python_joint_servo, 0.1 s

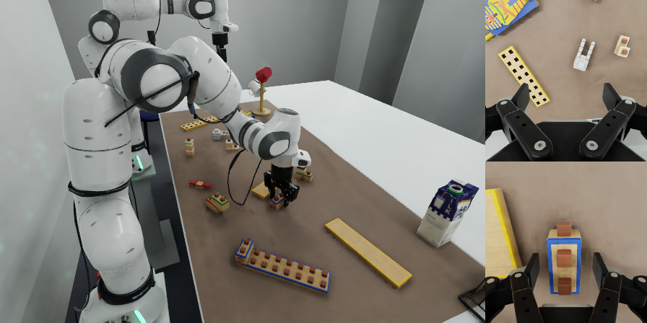R joints 14 10 2 -130 -1 139 -6, 510 -252 20, 0 0 -100, 40 -91 0, 62. L joints 8 -15 -11 -106 -2 94 7, 487 397 354, 3 1 -100, -11 -99 -1, 88. Camera 146 -903 647, 28 80 -53, 95 -33 0
right.servo_j([0.242, 0.171, 0.038, -2.262, -0.018, 2.429, -0.105])
right.gripper.move(0.062)
left.servo_j([0.138, -0.256, -0.196, -1.855, -0.043, 1.646, 0.120])
left.gripper.move(0.088)

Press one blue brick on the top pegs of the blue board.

right.servo_j([0.244, 0.162, 0.038, -2.257, -0.020, 2.405, -0.098])
